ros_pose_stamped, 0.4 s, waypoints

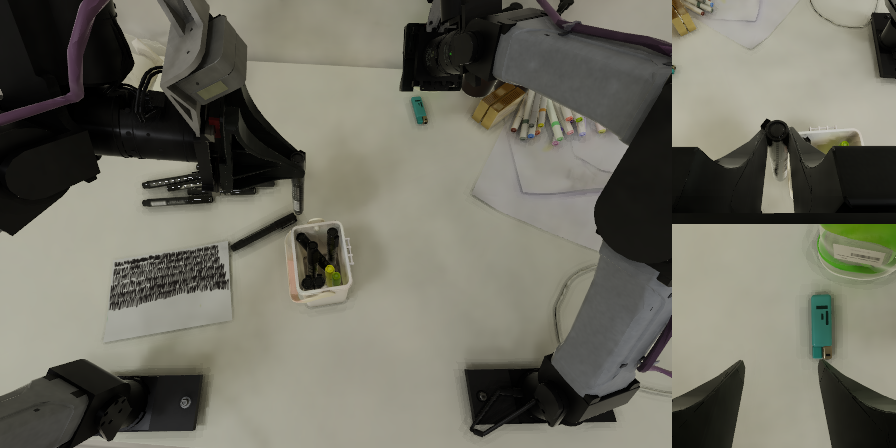R 540 -166 111, 70 12 -70, 8 -99 -9, 55. L 252 41 274, 7 -96 -26, -100 -7 -1, 16. Camera 53 0 564, 39 -1 -92, -2 -100 1
right_pose: {position: {x: 0.5400, y: -0.1659, z: 0.1109}, orientation: {x: -0.922, y: -0.020, z: -0.383, w: 0.056}}
right_gripper: {position: 0.0550}
left_pose: {position: {x: 0.2520, y: 0.0409, z: 0.2741}, orientation: {x: 0.579, y: -0.543, z: 0.445, w: 0.413}}
left_gripper: {position: 0.0157}

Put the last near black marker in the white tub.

right_pose: {position: {x: 0.5538, y: -0.1882, z: 0.0786}, orientation: {x: -0.917, y: -0.048, z: -0.394, w: 0.025}}
right_gripper: {position: 0.0561}
left_pose: {position: {x: 0.2276, y: 0.0278, z: 0.2811}, orientation: {x: 0.568, y: -0.519, z: 0.454, w: 0.449}}
left_gripper: {position: 0.0000}
